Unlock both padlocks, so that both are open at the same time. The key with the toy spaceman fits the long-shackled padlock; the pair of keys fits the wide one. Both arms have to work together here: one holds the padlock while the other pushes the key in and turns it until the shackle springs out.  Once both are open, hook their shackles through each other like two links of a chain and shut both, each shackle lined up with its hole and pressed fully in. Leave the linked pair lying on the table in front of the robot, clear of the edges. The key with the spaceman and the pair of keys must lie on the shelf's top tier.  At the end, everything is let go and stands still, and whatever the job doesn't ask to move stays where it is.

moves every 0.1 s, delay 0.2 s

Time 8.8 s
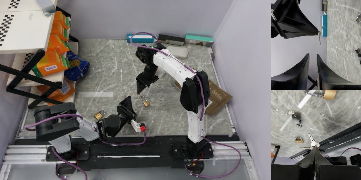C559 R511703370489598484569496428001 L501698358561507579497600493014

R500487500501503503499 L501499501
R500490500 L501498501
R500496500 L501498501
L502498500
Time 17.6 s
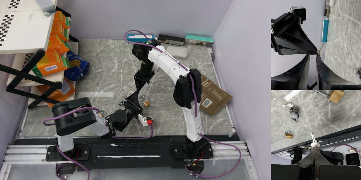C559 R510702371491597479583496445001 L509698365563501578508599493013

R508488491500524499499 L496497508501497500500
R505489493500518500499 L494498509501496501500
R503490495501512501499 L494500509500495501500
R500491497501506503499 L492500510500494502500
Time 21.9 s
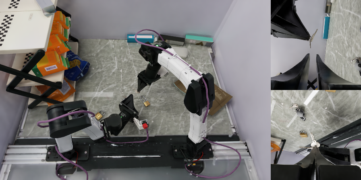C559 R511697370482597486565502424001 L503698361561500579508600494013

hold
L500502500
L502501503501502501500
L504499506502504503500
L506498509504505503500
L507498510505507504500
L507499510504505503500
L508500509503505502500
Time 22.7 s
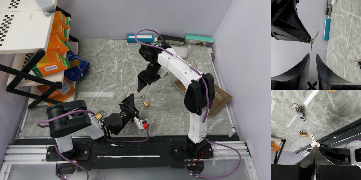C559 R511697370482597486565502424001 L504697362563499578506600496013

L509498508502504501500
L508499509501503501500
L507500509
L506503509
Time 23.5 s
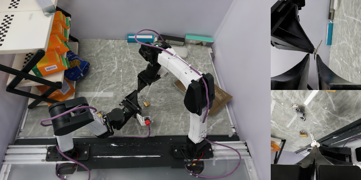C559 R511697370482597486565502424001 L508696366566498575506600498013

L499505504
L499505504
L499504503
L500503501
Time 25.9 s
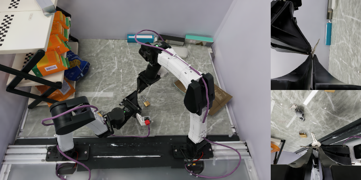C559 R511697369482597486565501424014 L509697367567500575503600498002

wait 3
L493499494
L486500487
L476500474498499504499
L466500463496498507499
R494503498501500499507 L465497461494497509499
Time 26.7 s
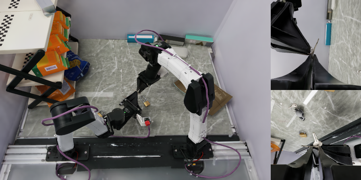C559 R511697369482597485566501424014 L507699364566501575501600497002

R488506496502500499507 L466500467493495511499
R473515492503499498513 L463514468489492518499
R460522489504499497508 L457526464486491525499
R457524490505500496506 L456531465486491527499
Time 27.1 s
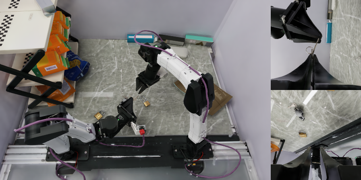C559 R509698367482597485566501425022 L501690351567504574500600494002

R461526494505502496500 L456532470487490527499
R470523500505503496508 L463532483491490525499
R475519503505504496508 L471526489493491521499
R467523500506503496513 L477519497496492514499
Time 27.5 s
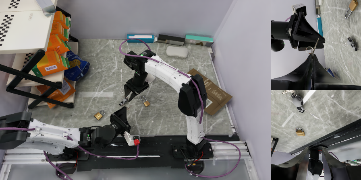C559 R495704360485598486570501429030 L494693339563525573483597482002

R455528496507502495508 L482511501498493508499
R443529492509501496513 L487505502499495504499
R438529491510501497508 L491502502500496502499
R442528494510502497513 L493499502500497500499
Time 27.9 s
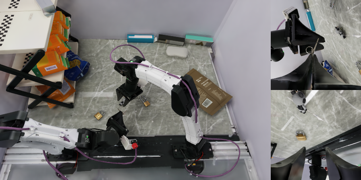C559 R485712356490599488571499430045 L490698338557534575472594478002

R445527497510503497508 L494498502501497500499
R450523498508504497506 L496496502
R453521490507503498500 L499496501
R468515493506503497500 L500498500
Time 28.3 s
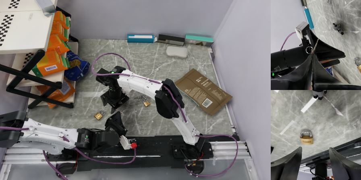C559 R467722353492600495572502431057 L488698338555535576472593477002

R482511500505504496500
R493505506504504496500
R500503509504504496500
R505502507503503496500
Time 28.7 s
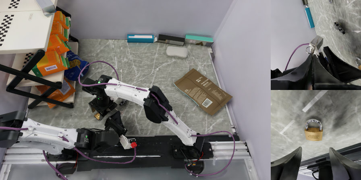C559 R457726348492600498573505432057 L488698338554534577472593478002

R505501506503502497500
R503501506503502498500
R503501506503502498500
R503501505503502498500
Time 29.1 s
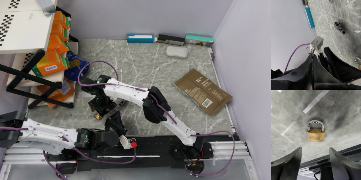C559 R457726349493600499572504431057 L488698338554534577472594478002

R502501504
R501500503
hold
hold
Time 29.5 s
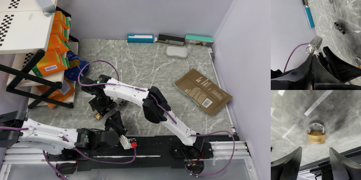C559 R458726350495600501571504430057 L488698338554534577472593478002

hold
hold
hold
R499508499498499497500
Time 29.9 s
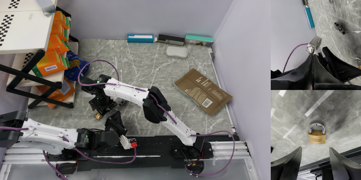C559 R458726350495600502571505430057 L488698338554534577472594478002

R499513498497498494500
R500516497497498493500
R505517495497498493500
R508513493497498495500
R505507495499498497500
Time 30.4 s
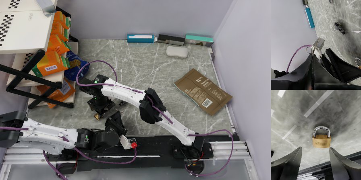C559 R456731351499600500571500430057 L488698338554534577472594478002

R503507496
R503510496
R503513497
R500509498
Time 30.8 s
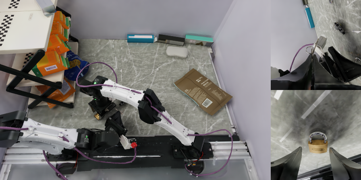C559 R458733350502600499571498430057 L488698338554534577472594478002

R498504499
R498502500
R499502499
R499502499
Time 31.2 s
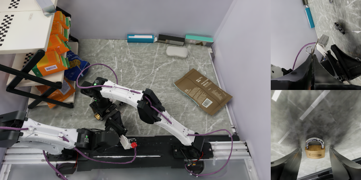C559 R458735350503600498571497430057 L488698338554534577472594478002

R500502498
R500502499
R500502499
R500502499
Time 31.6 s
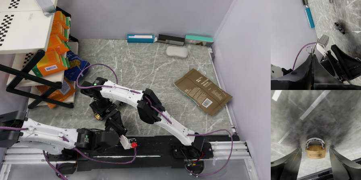C559 R458735350502600498571497430057 L488698338554534577472594478001

R501502499
R501502500500499500460
R501502500500500500460
R502501499499500499460
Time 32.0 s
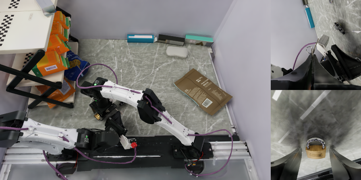C559 R457735351501600499572499430047 L488698338554534577472594478001

R504501497499500498464
R504501497499500498464
R504501497499500498464
R504501498
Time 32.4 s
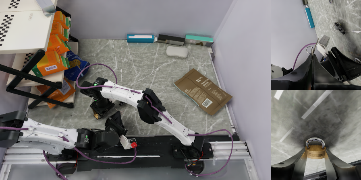C559 R457735351500600500572500430037 L488698338554534577472594478001

R504501498
R504490498499500500490
R504480498500499501490
R509468501500495503490
R512456503501490505490
R522449511500479507490
R527444520500469511490
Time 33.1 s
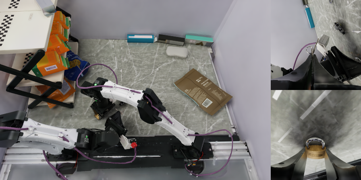C559 R460734349503600498574496433037 L488698338554534577472594478001

R535445530500461515490
R541450533500455518490
R540455531501450521490
R534457529502446524490
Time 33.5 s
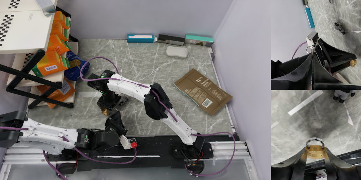C559 R473725355502600495590496457037 L488698338554534577472594478001

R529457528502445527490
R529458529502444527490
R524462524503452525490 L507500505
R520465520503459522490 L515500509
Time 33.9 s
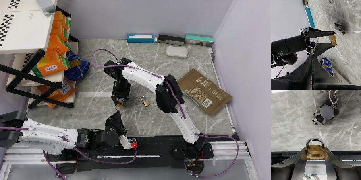C559 R488719364492599487600508501036 L488698338554534577472594478001

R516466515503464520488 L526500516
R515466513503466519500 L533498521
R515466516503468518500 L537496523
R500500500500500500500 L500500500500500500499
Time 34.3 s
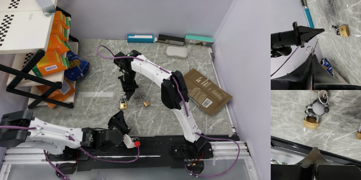C559 R497715368486597480591520535000 L493699342552536577471593477001

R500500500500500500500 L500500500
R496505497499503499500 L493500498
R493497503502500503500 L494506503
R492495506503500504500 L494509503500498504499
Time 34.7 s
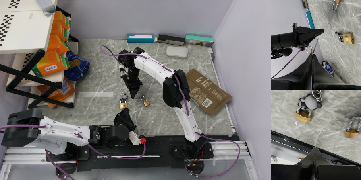C559 R501715368488597477589521541000 L497697343554534577473594477001

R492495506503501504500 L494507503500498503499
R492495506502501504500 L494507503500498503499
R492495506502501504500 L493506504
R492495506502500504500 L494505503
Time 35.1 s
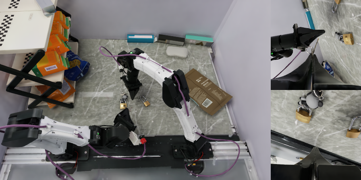C559 R501715368489597477589520541000 L498698343554535577472593477001

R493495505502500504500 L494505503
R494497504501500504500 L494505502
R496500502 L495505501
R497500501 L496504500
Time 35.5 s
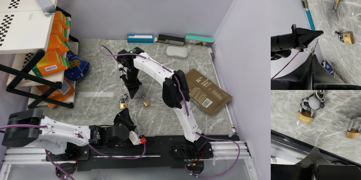C559 R500714369487597479588521542000 L497699343553535577472593477001

R497500501 L497504500
R498500501 L498502500
hold
hold
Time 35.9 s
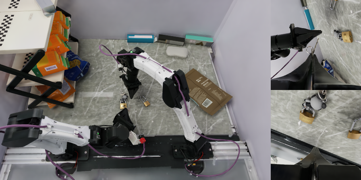C559 R499714369485596478588523541000 L496700343552536577470592476001

hold
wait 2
R497504499505505498519 L504499494500503499499
R493508497509511496519 L508499487500505499499
R490511495513515494535 L511499481500508499499
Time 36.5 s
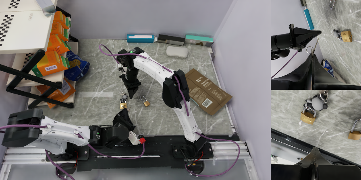C559 R498714369484596478588523541002 L496700343552537577470592476001

R489506494516518494520 L514498477500509499499
R484498496520519496532 L511498482500508499499
R484496499522520496520 L508497488500505499499
R485500502523522495516 L505497494500503499499
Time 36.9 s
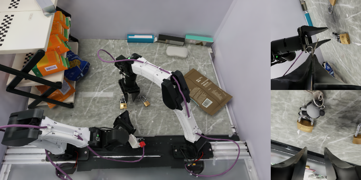C559 R496721366489598486594515531042 L498700339556537574468592478001

R486504503523523494500 L504497494
R489511505520521495500 L504497494
R492513507518518496500 L504497494
R496508510515513498500 L504497495
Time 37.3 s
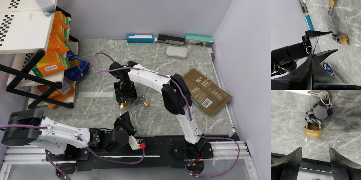C559 R491724364494600504598505517057 L498700339556537574468592478001

R498507511512509499500 L503498498
R500506511509506499500 L502498499
R502507509507504499500 L502498499
R503508507506503498500 L502498500
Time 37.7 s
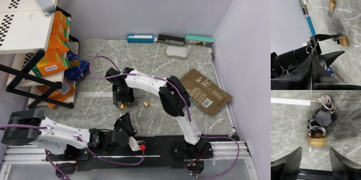C559 R489728365495599512599504510057 L499700338557537573468592479001

R505510505505503498500 L502498500
R505511505504503497500 L502499500
R506513505504503497500 L502499500
R506514505504503497500 L502499500
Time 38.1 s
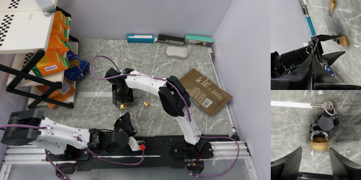C559 R488730366494599514599505509057 L499700337558537573468592479001

R507514505503503496500 L502499500
R507512504503502496500
R507510504503502496500
R507507504504502496500
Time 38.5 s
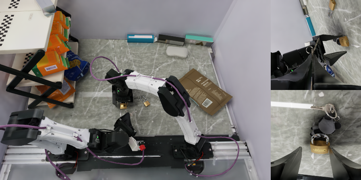C559 R488732366493599514599505509057 L499700337558537573468592479001

R508506504503502496500
R508506503503502496500
R507505502503502496500
R506504501502502497500
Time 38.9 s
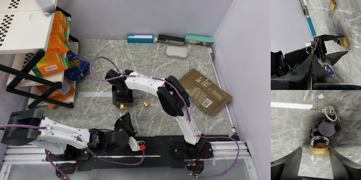C559 R488732366494599515600504509057 L499700337558536573468593479001

R503502501
hold
hold
hold
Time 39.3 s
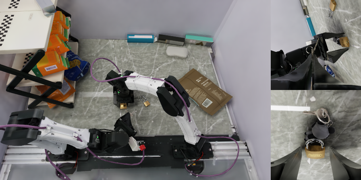C559 R490733367497598517600501507057 L499700337558536573468593479001

hold
hold
R499499499500500501460
R499500499500500501460
R499499499500500500460
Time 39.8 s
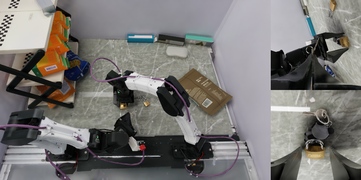C559 R490733367497598518600501507047 L499700337558536573468593479001

R499499499499499500464
R499499499500500500464
R500499500500500500463
hold
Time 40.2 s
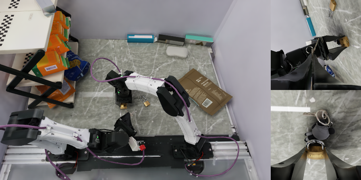C559 R490734367497598518600501506037 L499700337558536573468593479001

hold
R500490500
R500480499
R502469501498496501490
R503457503497493503490
R508450507493483507490
R517446510489474510490
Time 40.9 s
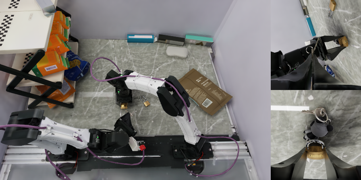C559 R490730367498599516600500508037 L499700337558536573468592479001

R522448511487469512490 L502498504500499499499
R522450509487467513490 L504497508
R518455503488467513490 L508496514500498498499
R514460497488467513490 L511494520500497497499
